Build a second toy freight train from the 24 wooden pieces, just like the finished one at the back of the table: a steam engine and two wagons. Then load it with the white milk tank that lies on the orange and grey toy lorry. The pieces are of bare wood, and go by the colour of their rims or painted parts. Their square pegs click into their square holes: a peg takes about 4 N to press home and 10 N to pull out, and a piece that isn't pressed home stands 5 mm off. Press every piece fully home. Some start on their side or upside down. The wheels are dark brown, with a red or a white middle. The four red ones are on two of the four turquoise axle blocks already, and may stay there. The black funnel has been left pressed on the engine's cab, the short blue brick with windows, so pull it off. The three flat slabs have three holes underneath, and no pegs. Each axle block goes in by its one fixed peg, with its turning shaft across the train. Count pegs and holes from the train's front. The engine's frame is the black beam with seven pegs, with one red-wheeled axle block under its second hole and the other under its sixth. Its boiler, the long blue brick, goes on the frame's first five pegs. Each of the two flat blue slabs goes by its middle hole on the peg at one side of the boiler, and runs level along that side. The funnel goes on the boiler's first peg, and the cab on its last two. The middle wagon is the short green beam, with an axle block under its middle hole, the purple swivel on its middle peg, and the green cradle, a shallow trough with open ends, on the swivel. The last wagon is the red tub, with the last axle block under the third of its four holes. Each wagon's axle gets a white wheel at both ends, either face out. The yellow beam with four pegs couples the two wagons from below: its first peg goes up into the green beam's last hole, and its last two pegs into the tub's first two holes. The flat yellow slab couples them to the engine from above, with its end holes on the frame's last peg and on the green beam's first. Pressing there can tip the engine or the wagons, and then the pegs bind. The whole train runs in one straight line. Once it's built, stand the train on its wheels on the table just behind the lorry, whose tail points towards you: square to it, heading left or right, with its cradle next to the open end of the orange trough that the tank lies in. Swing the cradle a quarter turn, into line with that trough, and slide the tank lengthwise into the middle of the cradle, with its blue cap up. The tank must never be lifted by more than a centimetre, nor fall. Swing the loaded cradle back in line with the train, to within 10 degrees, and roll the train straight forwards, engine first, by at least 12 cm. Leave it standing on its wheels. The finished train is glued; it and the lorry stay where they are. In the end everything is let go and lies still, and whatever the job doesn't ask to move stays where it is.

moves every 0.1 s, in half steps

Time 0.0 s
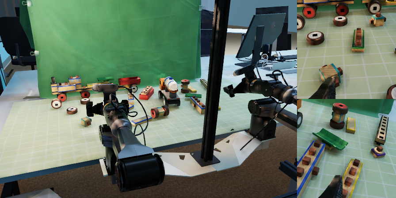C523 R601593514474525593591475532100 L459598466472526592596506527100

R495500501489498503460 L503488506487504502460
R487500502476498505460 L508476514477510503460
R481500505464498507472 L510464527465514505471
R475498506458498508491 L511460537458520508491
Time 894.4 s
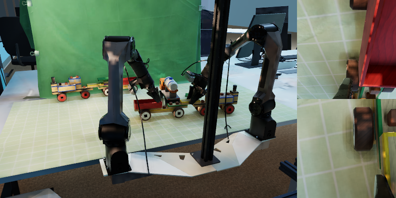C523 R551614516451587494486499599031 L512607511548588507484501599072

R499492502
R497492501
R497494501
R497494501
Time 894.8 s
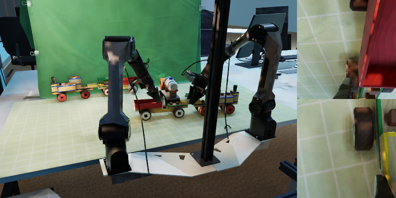C523 R551614516452587493486500599031 L512607511548588507484501599072

R497494501
R497494501
R497498501 L506472510507504500500
R497502501 L510444519515508497500
R497504501 L510434522518510497500
R497504501 L510436515524520502500
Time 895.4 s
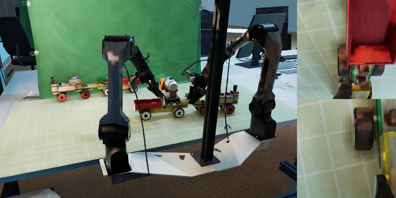C523 R551614516452587493486500599031 L512600515549586512486494599072

R497504501 L508444509528530507500
R497504501502502501522 L508460502530538513500
R498504499501502503522 L508474498529542517500
R498504499501502503514 L507490492527544521500
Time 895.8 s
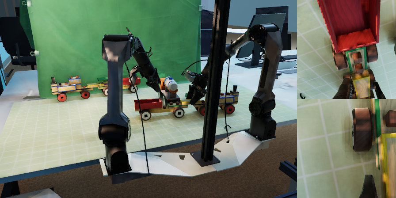C523 R551614516451587494487499599050 L513594515547587516505479598072

R499506497 L505500491526544522500
R499506497 L505506491526544522500
R499508497 L503510490525544521500
R512488500 L502514492524546523500
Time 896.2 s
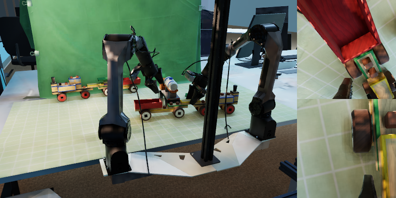C523 R551613516450587495488499599051 L514595513541590516531470590072

R524470502 L501514494524546523500
R532454505501500498500 L501514494524546523500
R532448500499500497500 L501514494525544521500
R535440507502510497500 L501514494525546521500
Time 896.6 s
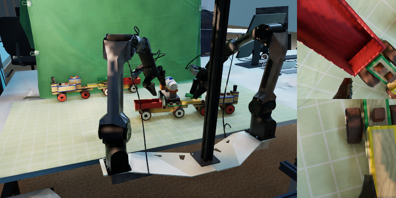C523 R556605518450587497491498600051 L514597512534592517555466576072

R539436513505522499500 L502512497523546520500
R541432517507532500500 L502510497522546522500
R543430518509538501500 L502510497522546522500
R530452513507526500500 L502506497517532515500
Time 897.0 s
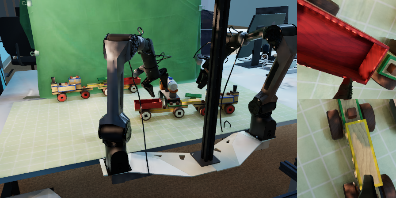C523 R562593521450586510509493599051 L514599511529594518575466557072

R532452512506528501500 L501506498517532515500
R537448512508532502500 L503506499518536517500
R541442510508536502500 L504508498520544521500
R539444509508534502500 L504508498520548521500
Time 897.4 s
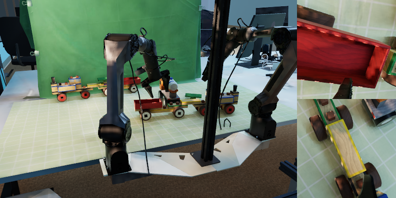C523 R568584523452585523528489596051 L514600510524595520587469538072

R525468505506520501500 L504508498520548521500
R512488503502508501500 L504506498520548521500
L504504498520548521500
L504504500520548521500
